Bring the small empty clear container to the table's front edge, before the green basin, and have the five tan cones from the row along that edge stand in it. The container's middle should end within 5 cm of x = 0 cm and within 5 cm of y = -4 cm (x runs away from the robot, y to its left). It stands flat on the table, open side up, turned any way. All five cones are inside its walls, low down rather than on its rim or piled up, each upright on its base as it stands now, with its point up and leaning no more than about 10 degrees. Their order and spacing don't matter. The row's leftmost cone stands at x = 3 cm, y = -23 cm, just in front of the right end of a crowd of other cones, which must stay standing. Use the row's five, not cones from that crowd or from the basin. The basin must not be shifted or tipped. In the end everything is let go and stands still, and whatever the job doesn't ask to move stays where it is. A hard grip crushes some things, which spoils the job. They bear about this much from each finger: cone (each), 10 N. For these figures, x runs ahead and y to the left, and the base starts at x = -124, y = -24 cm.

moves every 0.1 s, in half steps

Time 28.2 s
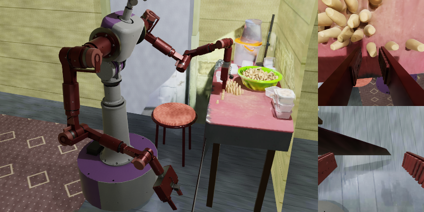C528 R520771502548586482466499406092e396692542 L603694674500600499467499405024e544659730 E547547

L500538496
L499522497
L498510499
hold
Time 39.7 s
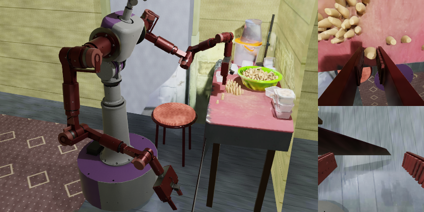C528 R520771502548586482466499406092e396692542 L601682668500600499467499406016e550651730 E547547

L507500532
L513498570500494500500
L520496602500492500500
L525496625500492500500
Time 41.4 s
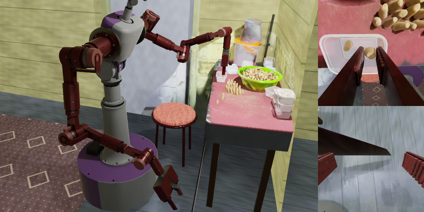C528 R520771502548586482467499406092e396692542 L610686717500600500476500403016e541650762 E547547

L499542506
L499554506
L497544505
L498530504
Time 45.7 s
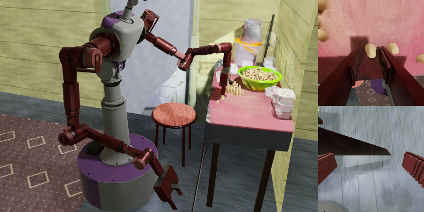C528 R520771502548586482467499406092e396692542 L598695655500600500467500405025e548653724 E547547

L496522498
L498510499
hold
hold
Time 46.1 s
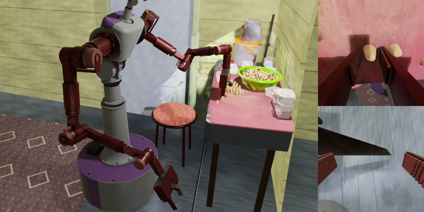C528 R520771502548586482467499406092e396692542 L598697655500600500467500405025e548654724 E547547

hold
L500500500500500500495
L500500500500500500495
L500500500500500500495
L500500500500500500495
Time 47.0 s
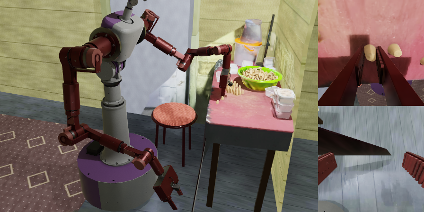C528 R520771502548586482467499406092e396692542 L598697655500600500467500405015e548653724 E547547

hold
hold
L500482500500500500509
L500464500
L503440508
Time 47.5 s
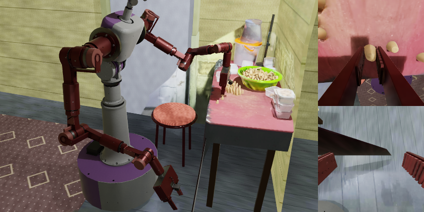C528 R520771502548586482467499406092e396692542 L598692656500600500467500406015e549652724 E547547

L504424515
L505442518
L505466518
L502486510
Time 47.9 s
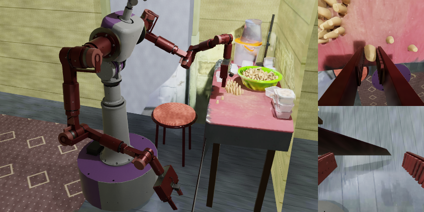C528 R520771502548586482467499406092e396692542 L598682658500600500467500406015e551648724 E547547

hold
hold
hold
L502500514
L503500530500498500500
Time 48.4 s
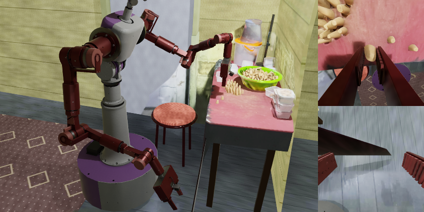C528 R520771502548586482467499406092e396692542 L599681660500600500467500406015e551648726 E547547

L507498565500496500500
L510498596500494500500
L512498619500494500500
L512498629499494502500
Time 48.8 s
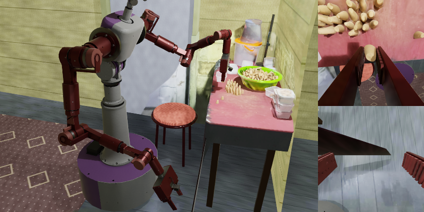C528 R520771502548586482466499406092e396692542 L601680680500600499470499405015e549650740 E547547

L515496633500492500500
L515496633500492500500
L512500621500494500500
L511504609500494500500e473486580
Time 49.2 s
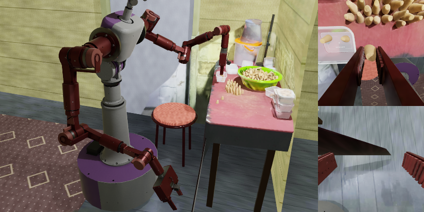C528 R520771502548586482466499406092e396692542 L604680706500600499474499403015e544649758 E547547

L506514580e476488564
L503520559
L501520536
L500516522
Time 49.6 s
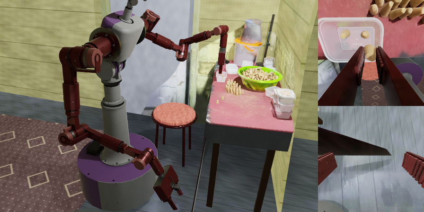C528 R520771502548586482467499406092e396692542 L604683718500600499476499403015e540648767 E547547

L500510509
L499504502
hold
hold
L501512503
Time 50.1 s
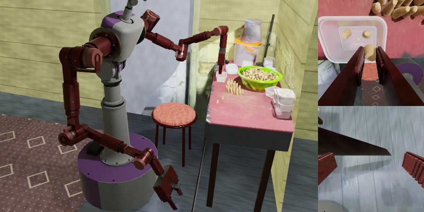C528 R520771502548586482467499406092e396692542 L604684718500600499476499403015e539649768 E547547

L500524504
L497540505
L497552505
L497544505
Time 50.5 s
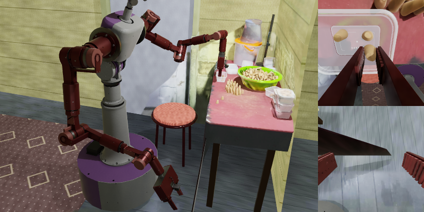C528 R520771502548586482467499406092e396692542 L604692719501600498476499403015e536651769 E547547

L498530504
L501520503
L499516502
L499508502
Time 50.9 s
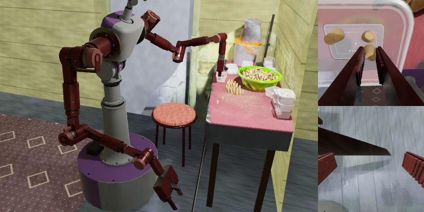C528 R520771502548586482467499406092e396692542 L604696720501600499476499403015e535652770 E547547

hold
hold
hold
L500502500502500501514
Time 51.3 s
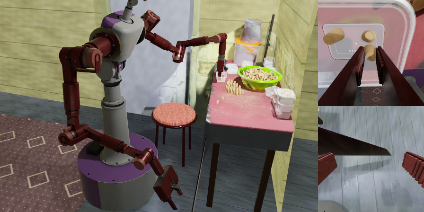C528 R520771502548586482467499406092e396692542 L604697720500600499476499403020e534653770 E547547

L500502500502500501505
hold
hold
hold
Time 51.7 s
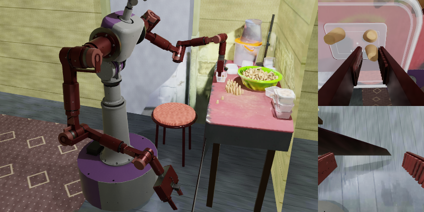C528 R520771502548586482467499406092e396692542 L604697720500600499476499403022e535652770 E547547

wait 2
L500488500
L500476500
L501446498
L500420496
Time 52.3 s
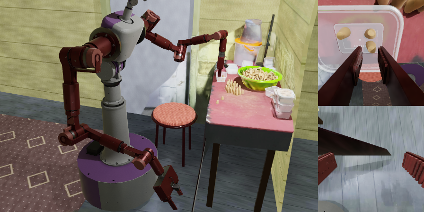C528 R520771502548586482467499406092e397692542 L604689720500600500476500403022e537650768 E547547

L498428468
L493444439
L488474399498506499500
L486496371498508499500
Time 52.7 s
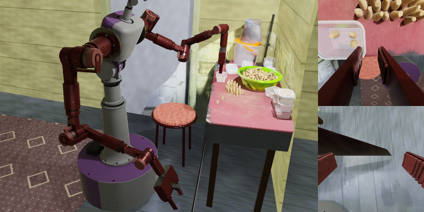C528 R520771503548586482467499406092e397692542 L602680705500600499475499403022e544648759 E547547

L484504362500506500500
L483504359500506500500
L483506359500508500500
L483506359500508500500
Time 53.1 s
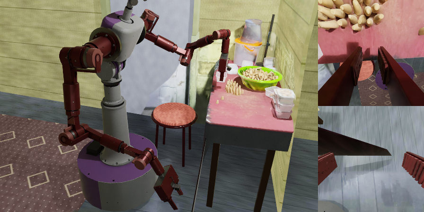C528 R520771503548586482467499406092e397692542 L599681676500600500470500404022e549649739 E547547

L483508363500506500500
L484510371500506500500
L487524403
L489536430
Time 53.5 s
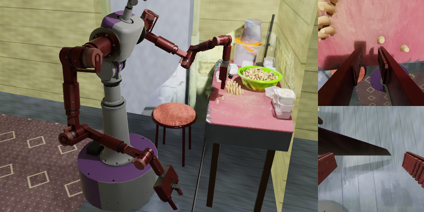C528 R520771502548586482467499406092e397692542 L596684652500600499467499406022e552648722 E547547

L495530460
L495522478
L499512493
L499504497
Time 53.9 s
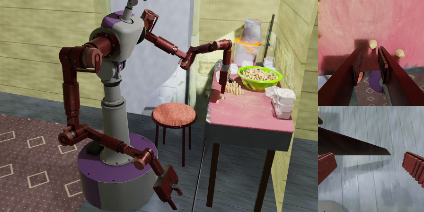C528 R520771502548586482467499406092e396692542 L596688648500600499467500406022e551649719 E547547

hold
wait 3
L501514498
L502528496
L500540496
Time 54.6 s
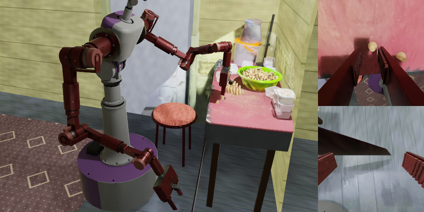C528 R520771502548586482467499406092e396692542 L596692647500600499467499405022e550650719 E547547

L499546493
L500534496
L499520497
L500510500
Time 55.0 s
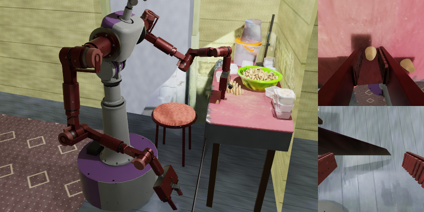C528 R520771502548586482467499406092e396692542 L596698646500600499467500405022e549652719 E547547

L500504500
hold
hold
L499500502500500500495
L500500500500500500495
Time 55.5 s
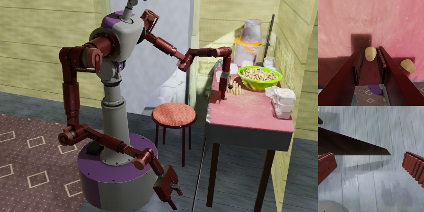C528 R520771502548586482467499406092e396692542 L596698646500600499467500405019e549652719 E547547

L500502500500500500495
L500500500500500500495
L500500500500500500495
hold
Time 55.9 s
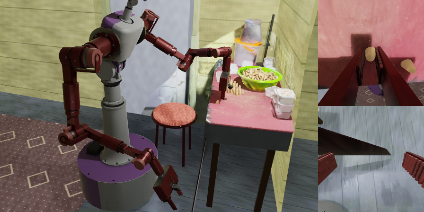C528 R520771502548586482467499406092e396692542 L596698646500600499467500405014e549652718 E547547

hold
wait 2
L500482500
L500464500
L503440508
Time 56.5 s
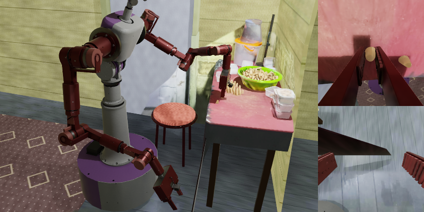C528 R520771502548586482467499406092e396692542 L596693647500600500467500406014e550650718 E547547

L504426515
L506442516
L506466516
L502486510
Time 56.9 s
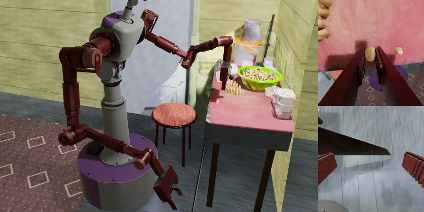C528 R520771502548586482467499406092e396692542 L596683649500600500467500406014e552647719 E547547

L501496503
hold
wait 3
L501500516
L504500533
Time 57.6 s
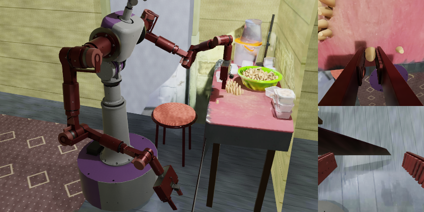C528 R520771502548586482466499406092e396692542 L597682652500600499467500406014e552647721 E547547

L510500571500496500500
L515500604
L519498628500494500500
L519498637500494500500
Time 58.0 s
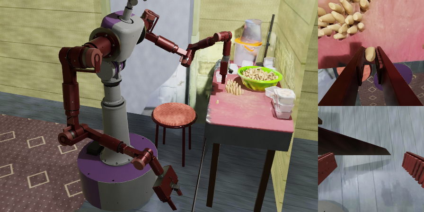C528 R519771502548586482466499406092e396692542 L600682673501600499469499405014e550648737 E547547

L520498640500494500500
L520498640500494500500
L520498640502494501500
L520498640502494501500
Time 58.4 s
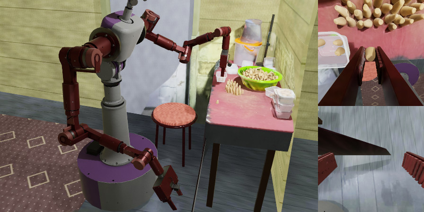C528 R519771502548586482466499406092e396692542 L605681702501600499473500404014e545648756 E547547

L518500630500494500500
L516502620500494500500
L510512591
L505520564
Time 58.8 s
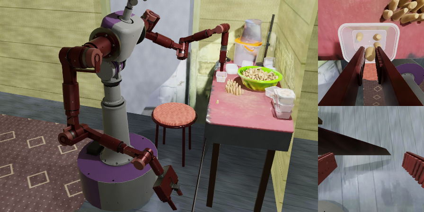C528 R520771502548586482466499406092e396692542 L608682725501600499475500403014e540646770 E547547

L502520538
L501516525
L499510511
L499504502
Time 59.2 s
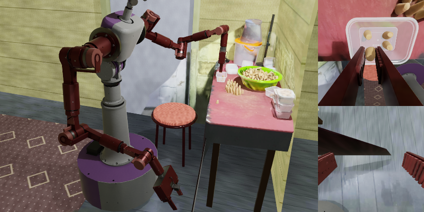C528 R520771502548586482466499406092e396692542 L607685729500600499476499403014e537647773 E547547

L500500500
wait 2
L499514502
L498524504
L497540505
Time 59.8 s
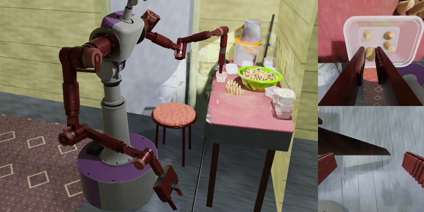C528 R520771502548586482466499406092e396692542 L607688729501600499476499403014e536648773 E547547

L497554505
L497544505
L498530504
L499520502
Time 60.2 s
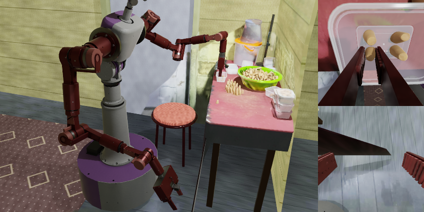C528 R520771502548586482466499406092e396692542 L607696730501600499476499403014e533650774 E547547

L499514502
L500508500
hold
hold
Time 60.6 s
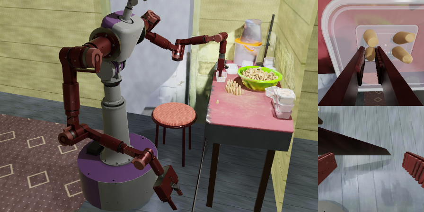C528 R520771502548586482466499406092e396692542 L607697730500600499476499403014e533651774 E547547

hold
L499500502500500500505
L499500502500500500505
hold
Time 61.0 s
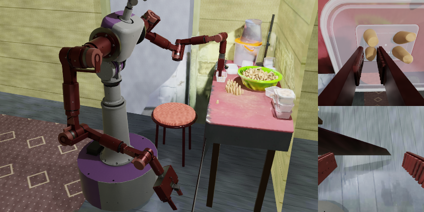C528 R520771502548586482466499406092e396692542 L607698730500600499476499403018e533650774 E547547

hold
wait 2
L500488500
L500478500
L501450498
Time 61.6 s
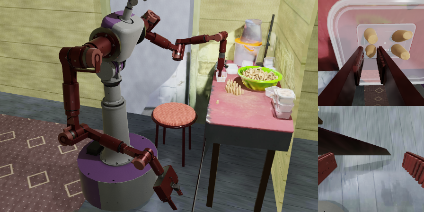C528 R520771502548586482466499406092e396692542 L607694730500600500475500403018e534650774 E547547

L501426498
L496426471
L489438448
L481466409
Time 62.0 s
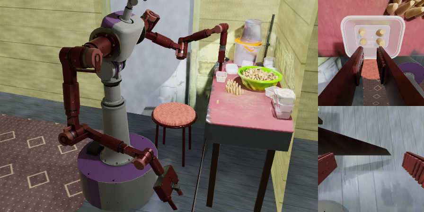C528 R520771502548586482467499406092e396692542 L605681723500600500477500403018e539647769 E547547

L474490382500504500500
L471502366500508500500
L471502366500506500500
L469502365498506499500
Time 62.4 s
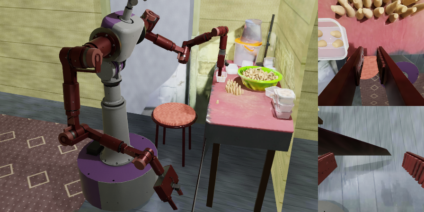C528 R520771503548586482467499406092e397692542 L599681696500600499473499404018e545650754 E547547

L469502365
L469502365500506500500
L469502365500506500500
L469502365500506500500
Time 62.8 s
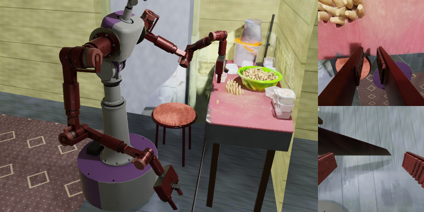C528 R520771503548586482467499406092e397692542 L592681668500600499470499405018e549651734 E547547

L469502365
L471504371500504500500
L473506376
L480520406
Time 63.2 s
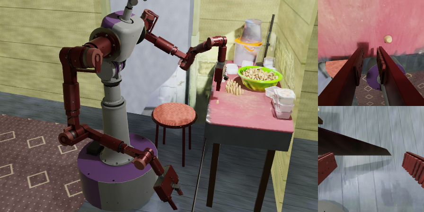C528 R520771502548586482467499406092e397692542 L587683642500600499468499405018e550649715 E547547

L485534433
L491532463
L494522480
L499512493
